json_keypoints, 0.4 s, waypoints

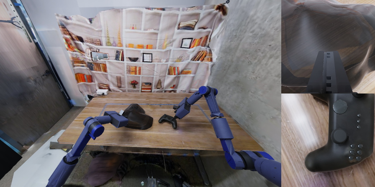R 648 -263 129, 18 37 -91, 89 -46 -1, 82. L 617 118 139, 65 -49 -58, -60 -80 1, 0. Base. Camera 129 -1 661, 84 1 -54, 1 -100 -1
{"right": {"points": [625.4, -307.0, 238.0, 602.5, -239.5, 128.9, 692.6, -286.9, 128.2]}, "left": {"points": [539.2, 177.1, 208.0, 611.2, 109.7, 138.9, 623.2, 125.7, 138.7]}, "base": [0.0, 0.0, 0.000]}

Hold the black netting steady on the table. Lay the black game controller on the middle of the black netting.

{"right": {"points": [625.2, -306.8, 238.2, 602.6, -239.4, 129.0, 692.7, -286.8, 128.5]}, "left": {"points": [539.0, 177.1, 207.9, 611.0, 109.7, 138.8, 623.0, 125.7, 138.6]}, "base": [18.8, 4.1, 0.000]}
